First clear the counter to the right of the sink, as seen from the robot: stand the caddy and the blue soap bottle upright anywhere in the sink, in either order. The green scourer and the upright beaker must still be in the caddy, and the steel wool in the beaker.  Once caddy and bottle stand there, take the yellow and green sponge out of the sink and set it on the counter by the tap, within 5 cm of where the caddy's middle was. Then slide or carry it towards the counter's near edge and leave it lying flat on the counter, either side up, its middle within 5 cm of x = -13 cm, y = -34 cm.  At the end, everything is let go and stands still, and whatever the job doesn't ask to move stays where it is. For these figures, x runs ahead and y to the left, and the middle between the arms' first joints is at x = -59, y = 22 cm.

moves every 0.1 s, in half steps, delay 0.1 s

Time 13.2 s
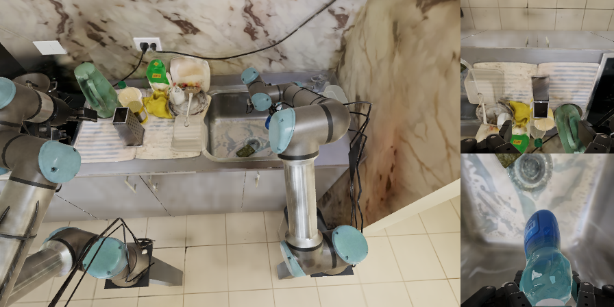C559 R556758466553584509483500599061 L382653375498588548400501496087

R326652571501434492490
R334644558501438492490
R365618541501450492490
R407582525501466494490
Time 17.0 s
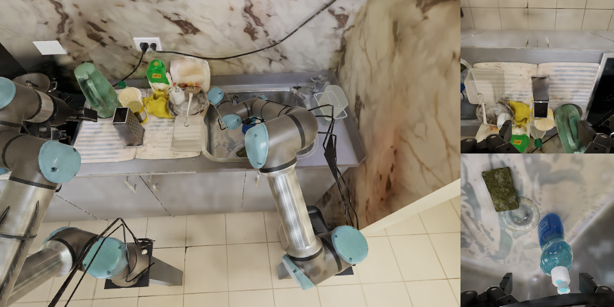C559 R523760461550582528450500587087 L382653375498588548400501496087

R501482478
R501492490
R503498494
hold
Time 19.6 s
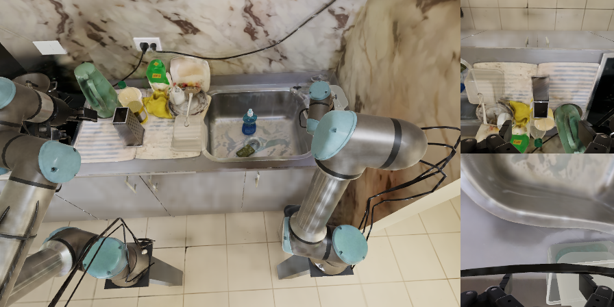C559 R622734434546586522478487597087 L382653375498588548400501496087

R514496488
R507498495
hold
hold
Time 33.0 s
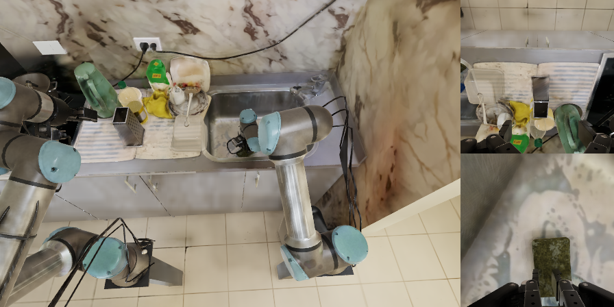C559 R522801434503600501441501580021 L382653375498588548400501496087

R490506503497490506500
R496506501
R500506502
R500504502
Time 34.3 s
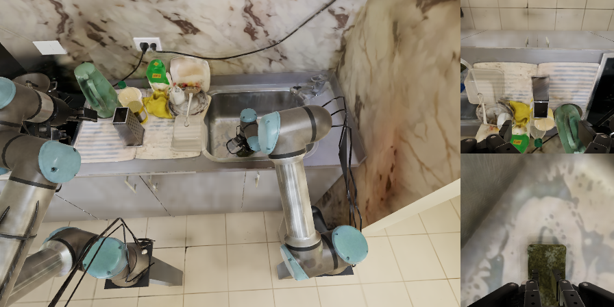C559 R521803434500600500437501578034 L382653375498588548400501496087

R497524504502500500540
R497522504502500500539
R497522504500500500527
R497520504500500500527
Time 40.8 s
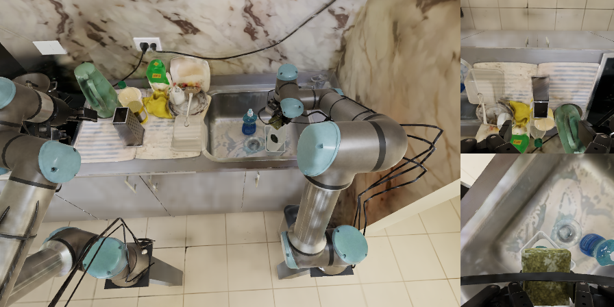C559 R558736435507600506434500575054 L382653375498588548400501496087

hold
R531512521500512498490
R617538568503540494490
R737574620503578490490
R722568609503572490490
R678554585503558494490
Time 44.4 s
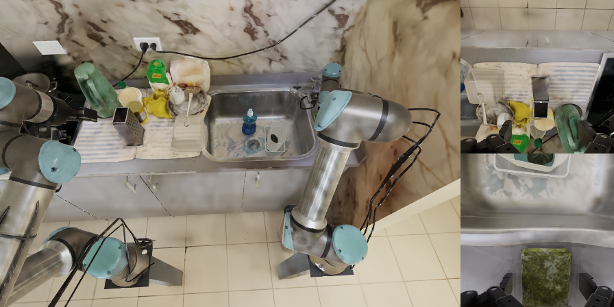C559 R622756457518598500496500600087 L382653375498588548400501496087

R500498498500500500460
R500498498500500500460
R501496496
R501494496500500500460
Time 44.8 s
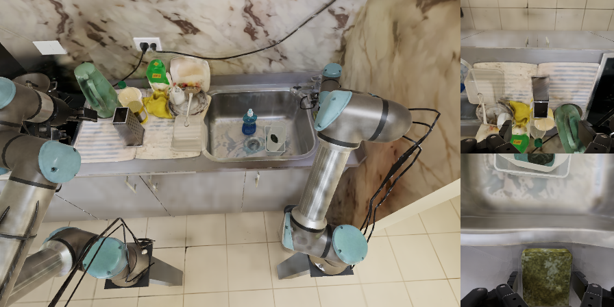C559 R622757457518598500496501600060 L382653375498588548400501496087

R500494498500500500460
R501486490500500500460
R503478482502500500460
R503476480502500500460
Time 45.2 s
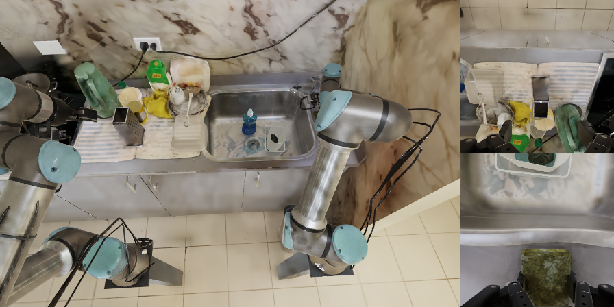C559 R622756456517598500496501600054 L382653375498588548400501496087

R502480484
R503486490
R503490496
R502494498
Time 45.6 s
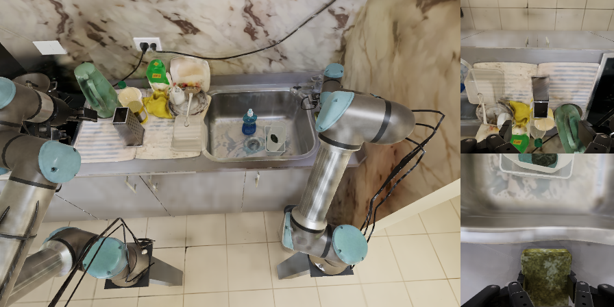C559 R622754454517598501496500600054 L382653375498588548400501496087

R500496500
hold
hold
hold
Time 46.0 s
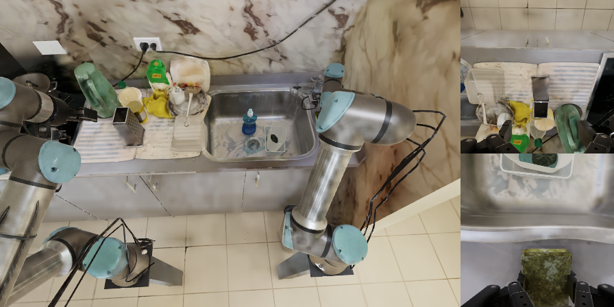C559 R622753454517598501496500600054 L382653375498588548400501496087

R503500490
R514500458
R526502409
R537504356
R538508310
R534512279
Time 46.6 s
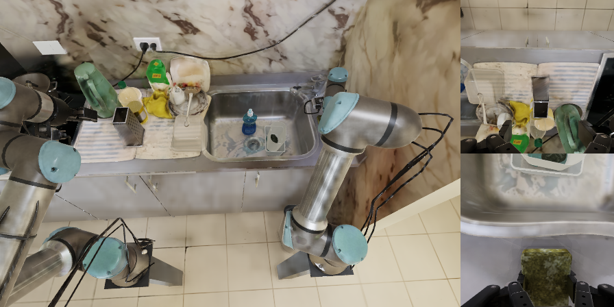C559 R625753442517598501496500600054 L382653375498588548400501496087

R524516269
R511516285
R503514329
R499512385
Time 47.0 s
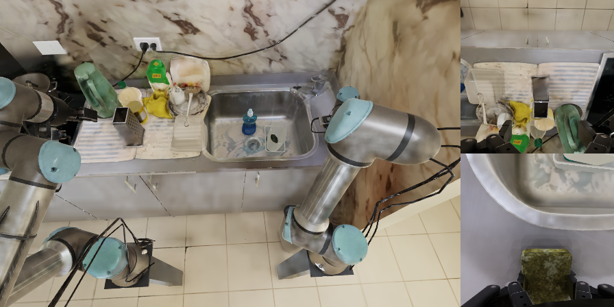C559 R628755416517598501496500600054 L382653375498588548400501496087

R498508431
R499504464
R501502482
R501502492
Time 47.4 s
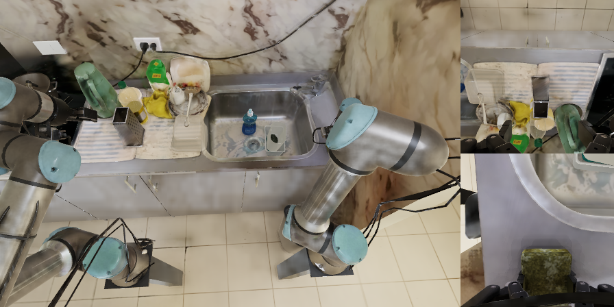C559 R628756408517598501496500600054 L382653375498588548400501496087

hold
hold
hold
hold
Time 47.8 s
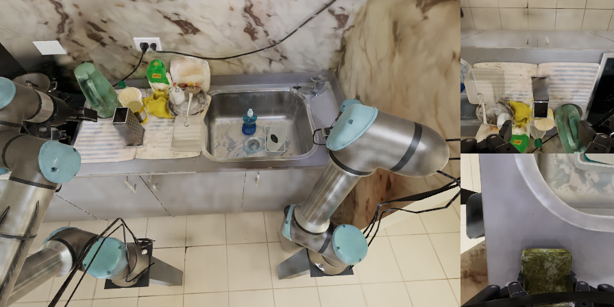C559 R628756407517598501496500600054 L382653375498588548400501496087

R500498502500500500533
R500498502500500500533
R496486501500500500533
R494474501498500500533
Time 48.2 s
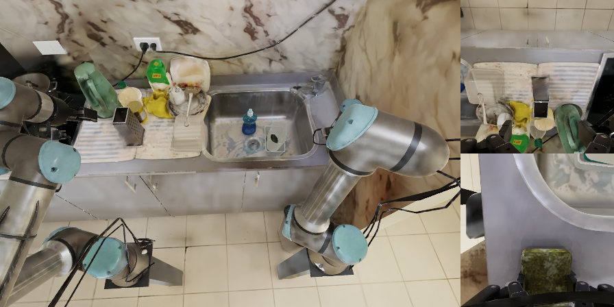C559 R628756407517598501496500600059 L382653375498588548400501496087

R492464501500500500529
R492456501500500498513
R492452501
R492452499
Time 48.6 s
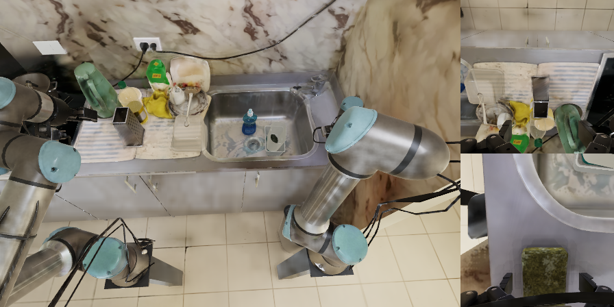C559 R627752407517598501496500600087 L382653375498588548400501496087

R492450499
R492450499
R492450499
R492448499
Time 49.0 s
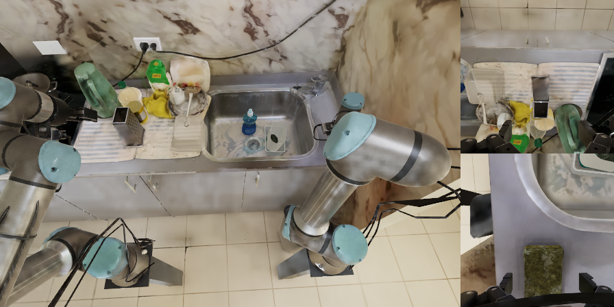C559 R626747407518598501496500600087 L382653375498588548400501496087

R492448499
R492450499
R494462499
R496474499
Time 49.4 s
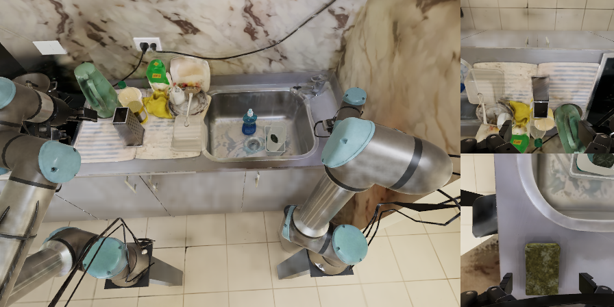C559 R625740407518598501496500600087 L382653375498588548400501496087

R498484500
R498492500
R500496500
hold
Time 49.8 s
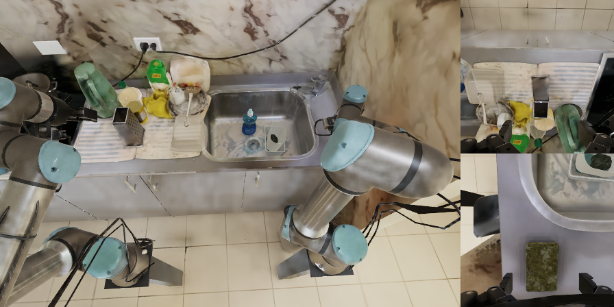C559 R625738407518598501496500600087 L382653375498588548400501496087

hold
hold
hold
hold
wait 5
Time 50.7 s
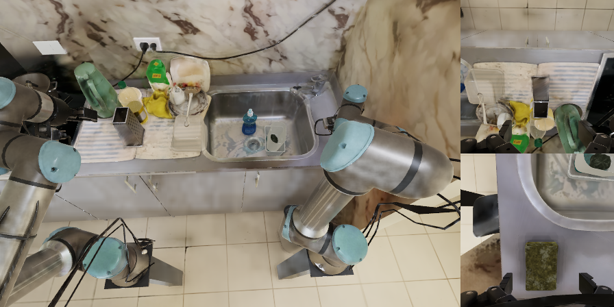C559 R625738407518598501496500600087 L382653375498588548400501496087

hold
hold
hold
hold
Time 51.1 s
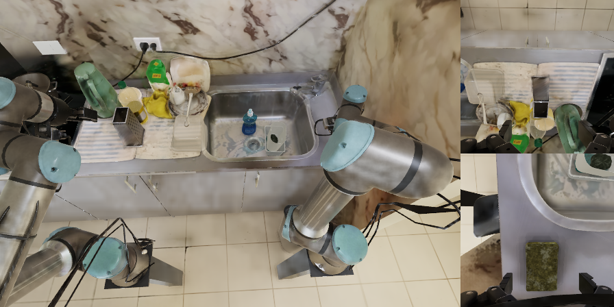C559 R625738407518598501496500600087 L382653375498588548400501496087

done
